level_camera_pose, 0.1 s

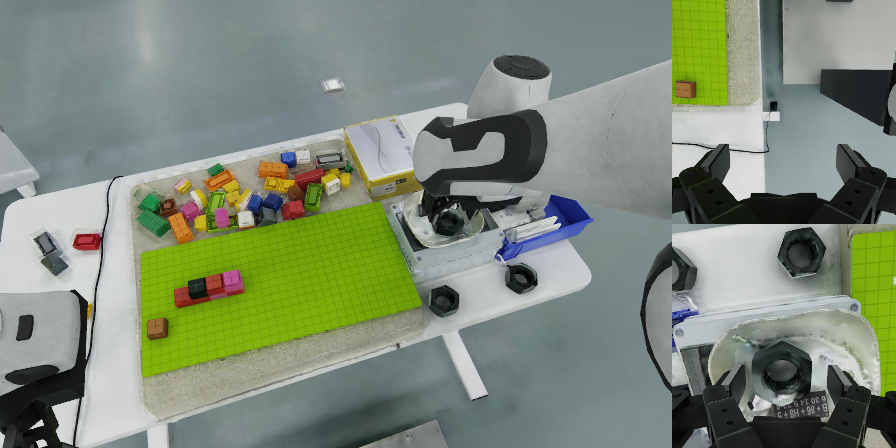R 220 658 473, -4 100 2, -98 -3 -17, 66. L -292 505 100, 1 100 -3, 29 -3 -96, 85. Camera 809, 0 82 57, 100 0 0
R555665368496600502402497483066 L427626275501600497529497404085

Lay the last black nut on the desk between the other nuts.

R556666371497600503401497485066
